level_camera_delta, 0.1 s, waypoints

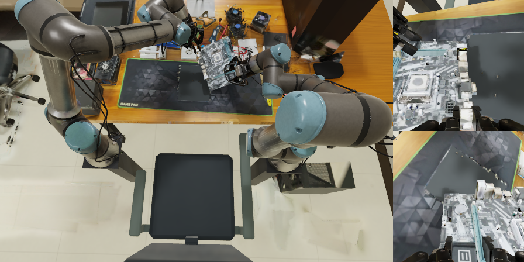R 166 951 632, -49 83 25, -33 -44 84, 41. L 11 915 756, 40 88 -25, -91 38 -15, 19. Camera 1066, 1 94 34, 100 -1 0

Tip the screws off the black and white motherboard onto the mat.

R505516481485509510460 L518520494485508510481
